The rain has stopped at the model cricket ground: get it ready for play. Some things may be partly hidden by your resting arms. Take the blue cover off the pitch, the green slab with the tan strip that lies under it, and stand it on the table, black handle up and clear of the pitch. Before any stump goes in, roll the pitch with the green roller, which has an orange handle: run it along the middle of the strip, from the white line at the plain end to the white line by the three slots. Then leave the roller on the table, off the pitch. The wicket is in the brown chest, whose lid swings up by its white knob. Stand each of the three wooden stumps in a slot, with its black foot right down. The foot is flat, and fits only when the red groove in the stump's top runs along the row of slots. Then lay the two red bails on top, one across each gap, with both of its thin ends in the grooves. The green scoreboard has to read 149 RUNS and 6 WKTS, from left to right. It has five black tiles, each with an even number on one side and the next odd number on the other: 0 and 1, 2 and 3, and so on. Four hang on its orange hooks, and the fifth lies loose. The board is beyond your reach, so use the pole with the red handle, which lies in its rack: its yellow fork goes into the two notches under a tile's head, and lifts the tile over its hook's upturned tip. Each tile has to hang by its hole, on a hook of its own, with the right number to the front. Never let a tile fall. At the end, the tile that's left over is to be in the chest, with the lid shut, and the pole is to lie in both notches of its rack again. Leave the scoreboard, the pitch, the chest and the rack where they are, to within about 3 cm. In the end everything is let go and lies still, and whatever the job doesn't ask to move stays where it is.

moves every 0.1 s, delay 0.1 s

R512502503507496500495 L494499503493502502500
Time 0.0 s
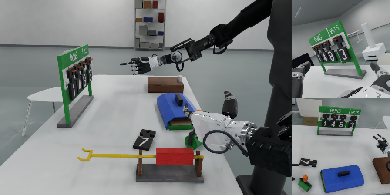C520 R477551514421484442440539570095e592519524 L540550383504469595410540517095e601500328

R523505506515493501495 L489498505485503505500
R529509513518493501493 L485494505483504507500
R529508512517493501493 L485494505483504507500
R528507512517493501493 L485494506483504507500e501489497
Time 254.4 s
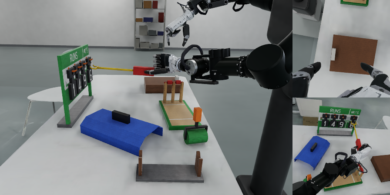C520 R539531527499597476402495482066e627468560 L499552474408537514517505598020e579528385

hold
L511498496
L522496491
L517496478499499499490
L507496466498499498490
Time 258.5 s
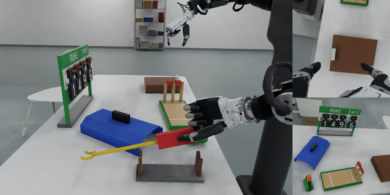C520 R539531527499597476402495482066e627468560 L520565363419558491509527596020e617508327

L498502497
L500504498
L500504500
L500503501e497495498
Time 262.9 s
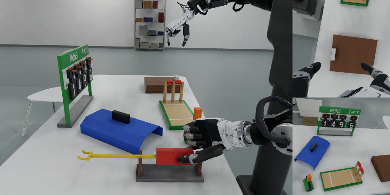C520 R539531527499597476402495482066e627468560 L521578360420559490508527596041e612509328

L498497500501500501505
L498498500
L499498500
L499498500
L499487501
L499476501
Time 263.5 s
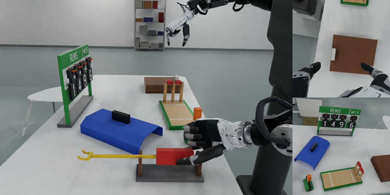C520 R539531527499597476402495482066e627468560 L520575361419558491507525596043e613507327

L500470498497500504500
L500468497494500507500
L500466497492500510500
L499464497490500513500
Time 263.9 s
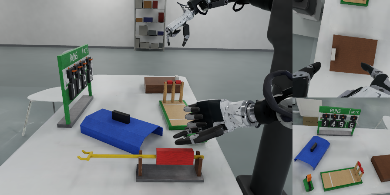C520 R539531527499597476402495482066e627468560 L518561361413548487504532595043e615500324

L502481498494501508500
L504498499
L502502499
hold
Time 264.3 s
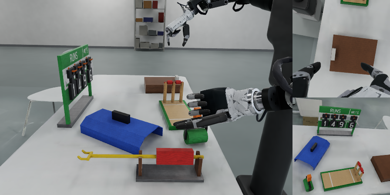C520 R539531527499597476402495482066e627468560 L519556361410541485502537593043e617496323

hold
hold
hold
hold
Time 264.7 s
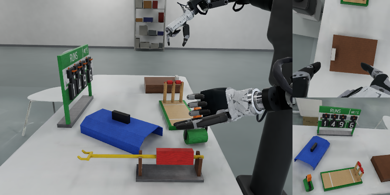C520 R539531527499597476402495482066e627468560 L519556361410541485502538593043e617496323

hold
hold
hold
hold
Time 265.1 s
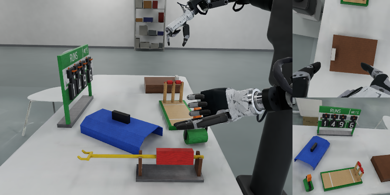C520 R539531527499597476402495482066e627468560 L519556361410541485502538593044e617496323

hold
hold
hold
hold
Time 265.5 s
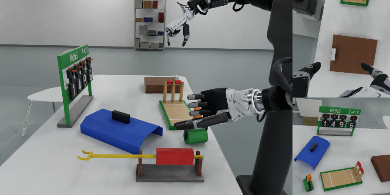C520 R539531527499597476402495482066e627468560 L519556361410541485502538593044e617496323

done
